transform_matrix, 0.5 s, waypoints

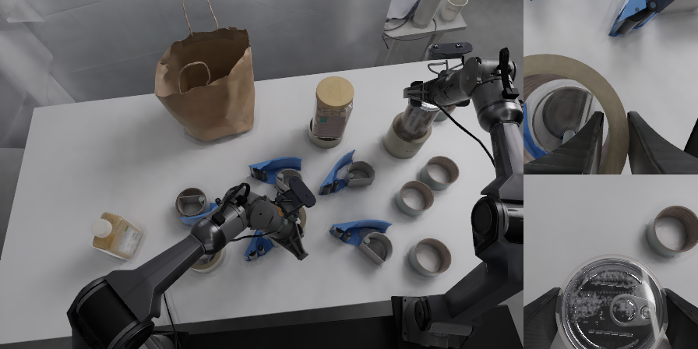R 464 -395 206, 46 -7 -89, -14 -99 0, 70. L 206 -41 124, -2 -41 -91, -90 -40 20, 15. Camera 15 14 871, 42 1 -91, -11 -99 -6
right matrix: 0.878 -0.143 0.457 0.464 -0.127 -0.990 -0.068 -0.395 0.462 0.001 -0.887 0.206; gripper: 0.070
left matrix: 0.442 -0.897 -0.021 0.206 -0.821 -0.395 -0.412 -0.041 0.361 0.199 -0.911 0.124; gripper: 0.015

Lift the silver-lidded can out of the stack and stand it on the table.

right matrix: 0.855 -0.149 0.496 0.465 -0.129 -0.989 -0.076 -0.395 0.502 0.001 -0.865 0.226; gripper: 0.057
left matrix: 0.441 -0.897 -0.020 0.207 -0.820 -0.394 -0.414 -0.041 0.364 0.199 -0.910 0.125; gripper: 0.000
